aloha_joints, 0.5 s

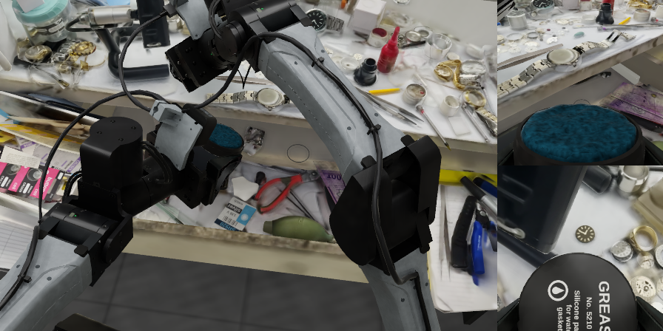R joints 40 131 137 -54 -8 -9, 442 165 232, 44 54 -72, 78 -62 1, 70. L joints -12 48 29 0 22 7, 292 102 213, 78 -55 -31, -58 -82 1, 68. Camera -121 0 779, 56 7 -82, 14 -99 1
[-0.217, 0.845, 0.504, 0.006, 0.381, 0.124, 0.69, 0.690, 2.278, 2.400, -0.939, -0.135, -0.155, 0.71]

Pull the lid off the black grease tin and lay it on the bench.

[-0.217, 0.845, 0.504, 0.006, 0.381, 0.124, 0.58, 0.692, 2.294, 2.319, -0.870, -0.130, -0.144, 0.60]
